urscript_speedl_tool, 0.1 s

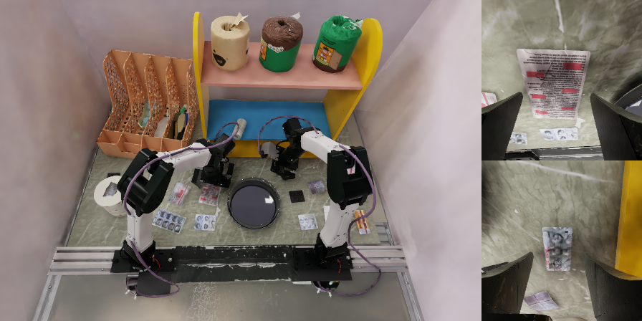R 219 920 518, -29 96 4, 17 1 98, 67. L -71 926 444, 1 99 15, 98 1 -18, 90. Camera 944, 4 85 52, 100 -4 0

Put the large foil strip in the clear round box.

speedl(in_tool([-0.007, 0.002, 0.016, -0.03, -0.01, -0.02]), a=5) # right
rq_move(67) # right
speedl(in_tool([-0.003, -0.001, 0.010, 0.00, 0.00, 0.00]), a=5) # left
rq_move(1) # left
